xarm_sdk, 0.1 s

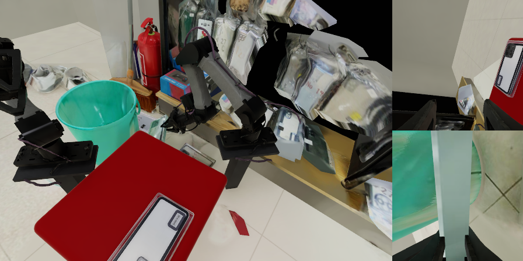R 231 -25 165, 19 80 -57, -17 -54 -82, 14. L -125 219 640, -80 -58 -15, -5 32 -95, 40. Camera -415 2 861, 65 -18 -74, -18 -98 9
right.set_servo_cartesian([230.9, -25.1, 165.0, -124.7, 1.9, -14.8])
right.set_gripper_position(131)
left.set_servo_cartesian([-125.4, 219.3, 639.7, -99.3, -16.3, 128.6])
left.set_gripper_position(384)

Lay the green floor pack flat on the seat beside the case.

right.set_servo_cartesian([213.2, -49.5, 221.3, -119.6, 6.4, -3.1])
right.set_gripper_position(0)
left.set_servo_cartesian([-125.3, 219.5, 639.6, -99.3, -16.3, 128.6])
left.set_gripper_position(381)
